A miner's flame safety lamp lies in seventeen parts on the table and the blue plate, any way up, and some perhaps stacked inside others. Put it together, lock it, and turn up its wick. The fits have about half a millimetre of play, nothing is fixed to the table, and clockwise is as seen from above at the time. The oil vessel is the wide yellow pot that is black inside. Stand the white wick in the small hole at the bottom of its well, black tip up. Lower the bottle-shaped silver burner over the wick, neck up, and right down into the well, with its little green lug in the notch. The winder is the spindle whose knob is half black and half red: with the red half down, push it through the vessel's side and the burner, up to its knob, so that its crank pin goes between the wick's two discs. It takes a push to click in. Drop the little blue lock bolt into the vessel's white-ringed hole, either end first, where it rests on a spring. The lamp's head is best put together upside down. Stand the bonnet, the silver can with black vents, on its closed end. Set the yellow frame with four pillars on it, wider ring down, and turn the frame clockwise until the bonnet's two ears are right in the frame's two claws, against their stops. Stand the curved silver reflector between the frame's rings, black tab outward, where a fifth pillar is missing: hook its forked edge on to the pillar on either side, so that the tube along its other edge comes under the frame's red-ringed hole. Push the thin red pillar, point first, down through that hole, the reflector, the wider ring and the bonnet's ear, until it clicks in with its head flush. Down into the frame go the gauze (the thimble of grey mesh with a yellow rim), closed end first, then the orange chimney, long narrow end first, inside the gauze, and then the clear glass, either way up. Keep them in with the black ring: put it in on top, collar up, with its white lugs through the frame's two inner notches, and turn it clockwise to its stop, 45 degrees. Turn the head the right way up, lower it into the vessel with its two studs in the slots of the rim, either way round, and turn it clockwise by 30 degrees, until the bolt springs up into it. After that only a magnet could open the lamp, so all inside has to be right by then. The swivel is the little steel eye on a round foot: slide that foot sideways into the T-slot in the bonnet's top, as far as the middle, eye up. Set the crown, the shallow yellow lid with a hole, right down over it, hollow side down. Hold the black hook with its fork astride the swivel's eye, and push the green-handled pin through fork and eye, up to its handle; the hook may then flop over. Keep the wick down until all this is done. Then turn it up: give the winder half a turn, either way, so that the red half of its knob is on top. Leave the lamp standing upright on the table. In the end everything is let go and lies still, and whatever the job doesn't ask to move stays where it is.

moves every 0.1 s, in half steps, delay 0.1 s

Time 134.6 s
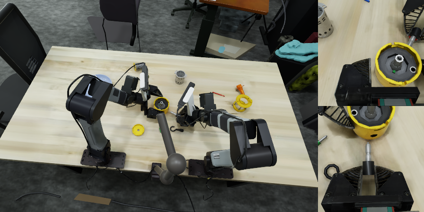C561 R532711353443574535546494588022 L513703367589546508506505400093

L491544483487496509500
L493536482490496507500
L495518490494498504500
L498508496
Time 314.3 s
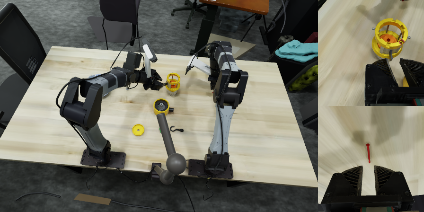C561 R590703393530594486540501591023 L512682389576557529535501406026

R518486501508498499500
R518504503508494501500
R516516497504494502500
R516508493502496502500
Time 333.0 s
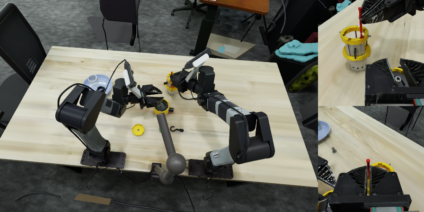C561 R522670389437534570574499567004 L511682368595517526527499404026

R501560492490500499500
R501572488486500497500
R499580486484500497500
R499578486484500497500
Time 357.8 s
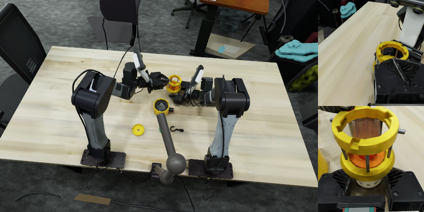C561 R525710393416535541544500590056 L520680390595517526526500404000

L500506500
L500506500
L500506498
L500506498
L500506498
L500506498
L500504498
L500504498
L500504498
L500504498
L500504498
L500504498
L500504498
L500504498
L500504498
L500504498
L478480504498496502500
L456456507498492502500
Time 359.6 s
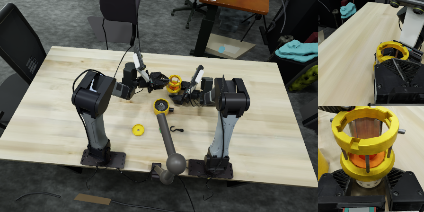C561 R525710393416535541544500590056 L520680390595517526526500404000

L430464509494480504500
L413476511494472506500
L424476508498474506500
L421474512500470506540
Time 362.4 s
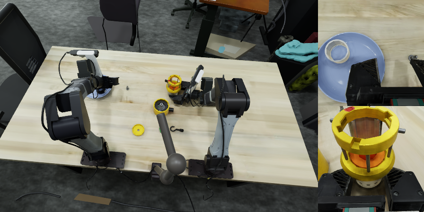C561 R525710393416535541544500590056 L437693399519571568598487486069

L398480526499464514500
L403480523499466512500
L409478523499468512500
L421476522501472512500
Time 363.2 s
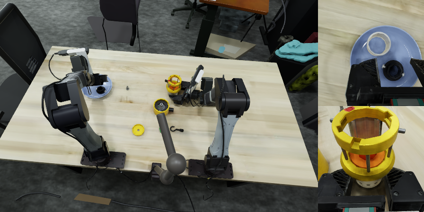C561 R525710393416535541544500590056 L418699402495579561599497513069

L461466521510488505500
L466464527512490505500
L466466529514492505500
L466462535516492505500
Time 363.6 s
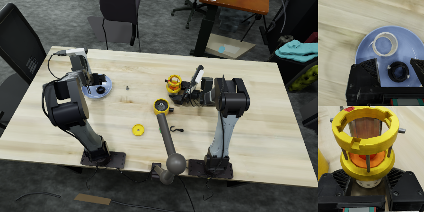C561 R525710393416535541544500590056 L415700403492580559599498517069

L466460535516492505500
L468460532516492505500
L470458526514492505500
L474458522514494505500
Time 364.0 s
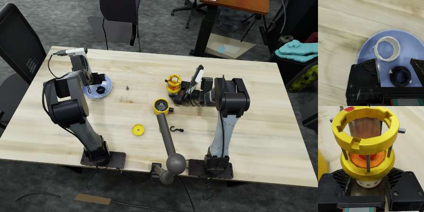C561 R525710393416535541544500590056 L414701405490579560598498518069

L474456522514494505500
L476456522514494505500
L475458520514496503500
L479462516512496503500
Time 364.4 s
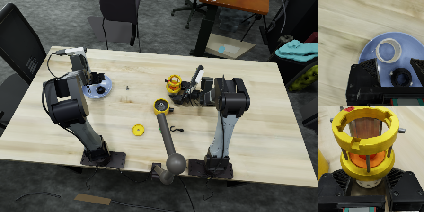C561 R525710393416535541544500590056 L413700406489578562598499519069

L489472509508498501500
L498480506
L500482506
L500484504
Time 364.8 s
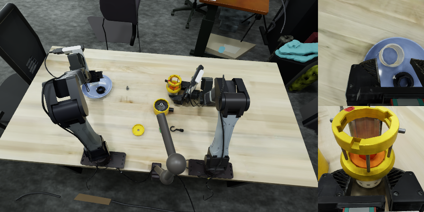C561 R525710393416535541544500590056 L411698407487576563598499521069

L500486502
L502490502
L500494500
L500500500
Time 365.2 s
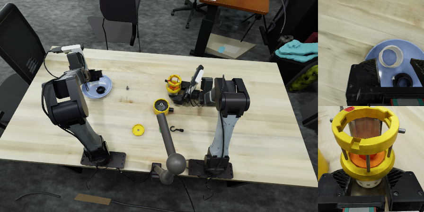C561 R525710393416535541544500590056 L411696408487575565598499521069

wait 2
L510512493496502500500
L519524489494504498500
L514534497
L508544501496500500500
L504550502
L508566495488500497500
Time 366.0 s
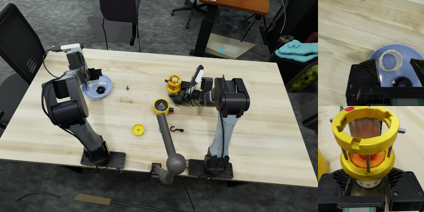C561 R525710393416535541544500590056 L410694410486572568598500521069

L509576491486500497500
L510572493488500497500
L511562489488500497500
L511566485486500497500
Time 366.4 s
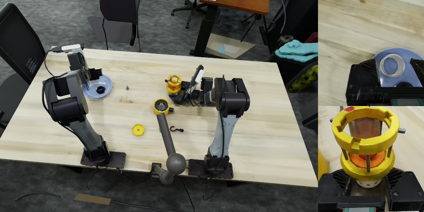C561 R525710393416535541544500590056 L409696412485572568598500521069

L511566487486500497500
L511570487486500497500
L511568487486500497500
L513562485486502497500
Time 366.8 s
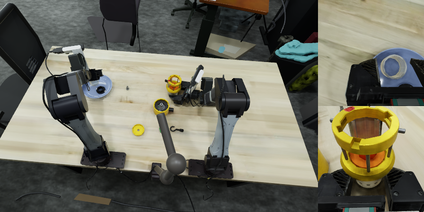C561 R525710393416535541544500590056 L409699413485572568598499522069

L513556483488502499500
L513552483488502499500
L513552481486502497500
L514556479486502497500
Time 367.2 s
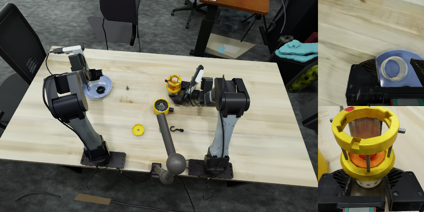C561 R525710393416535541544500590056 L409699414485571569598499522069

L514554479486502497500
L514550479486502497500
L511532485490500499500
L505516492
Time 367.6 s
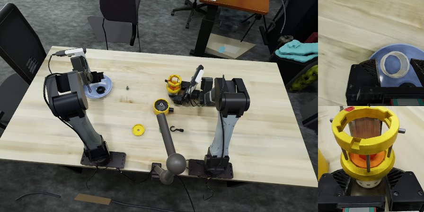C561 R525710393416535541544500590056 L410704412487575565598499521069

L502508494
L500506496
L500504498
hold
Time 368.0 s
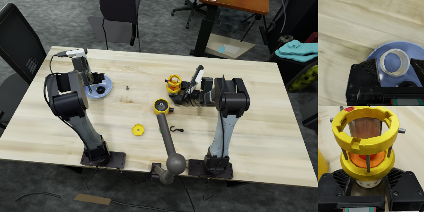C561 R525710393416535541544500590056 L410706411486575564598500521069

hold
L500500500500500500495
L500498500502500500495
L500500500500500500490
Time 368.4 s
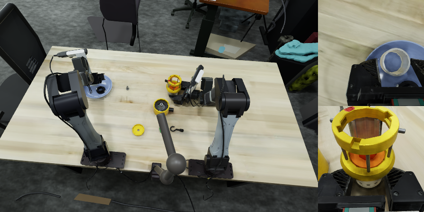C561 R525710393416535541544500590056 L410706411486576564598500521066

L500498500500500500490
L498496502502500500490
L498496502502500500490
L500496502502500500490
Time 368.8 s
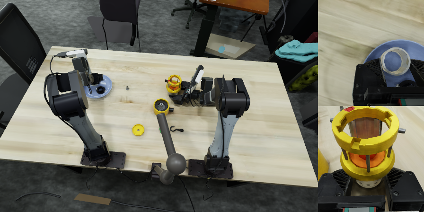C561 R525710393416535541544500590056 L410706411486576564598500521053

L500496502502500500490
L500496502502500500495
L500498502502500500495
L500498502502500500495
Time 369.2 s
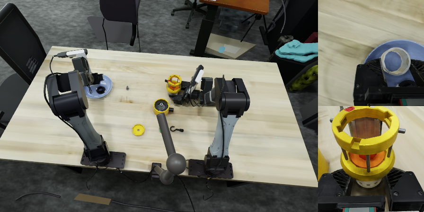C561 R525710393416535541544500590056 L410706411486576564598500521052

L500498502500500500505
L491466513508502501500
L482432525516502503500
L485404517516502503500
L489374511516502503500
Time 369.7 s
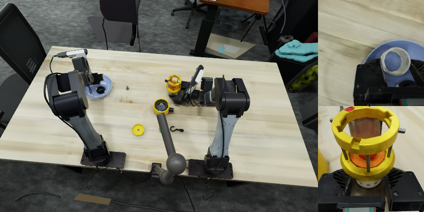C561 R525710393416535541544500590056 L410706410486576563598500521052

L514374499516508505500
L538390493516514505500
L559422480510520503500
L557452480504520502500
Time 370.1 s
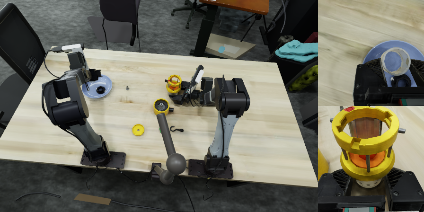C561 R525710393416535541544500590056 L412693408487574566598500520052

L569466481502524500500
L577466484504526500500
L589460485506532502500
L593454487508534501500
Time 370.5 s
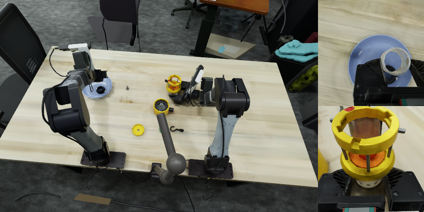C561 R525710393416535541544500590056 L423691404494575566600499509052

L593454485506534502500
L593456483506532502500
L606438490510536501500
L618418497514540501500
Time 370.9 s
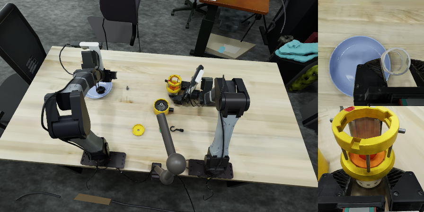C561 R525710393416535541544500590056 L438686402505574567600499493052

L614418498514540501500
L602416502518536501500
L590418501518532499500
L562430501514522499500
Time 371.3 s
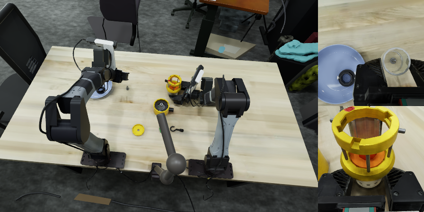C561 R525710393416535541544500590056 L456682400518574565597500474052

L564442501510524499500
L574450502508526499500
L588456501506530500500
L594454499506532500500
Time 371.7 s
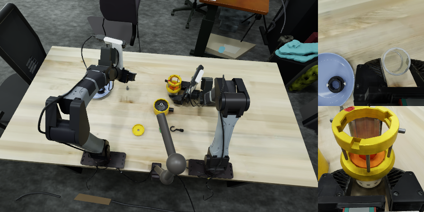C561 R525710393416535541544500590056 L467679398525574563593500463052

L592454497506532500500
L592448497508532499500
L564452503508524497500
L566452501508524497500
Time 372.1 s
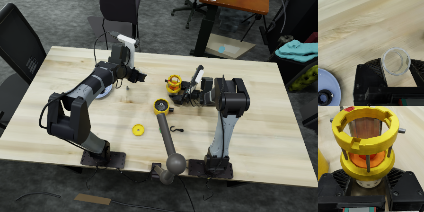C561 R525710393416535541544500590056 L480676396534574558586500450052

L572454497508524497500
L592448493508530497500
L596446493508532497500
L594446493508532497500
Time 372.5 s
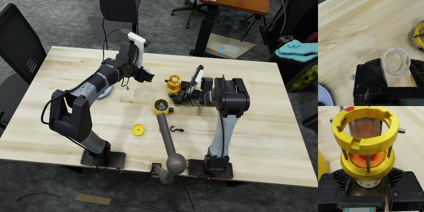C561 R525710393416535541544500590056 L492673394540574554580500440052

L594446493508532497500
L594446491508532497500
L596446491508534495500
L593446489508534495500
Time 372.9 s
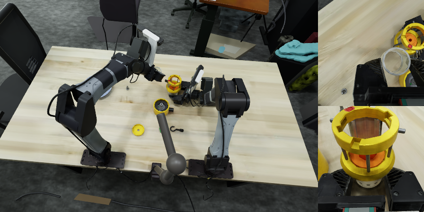C561 R525710393416535541544500590056 L506669392548574548570501429052

L596452491508532495500
L596458493508532495500
L590464493506530496500
L564470495506522496500
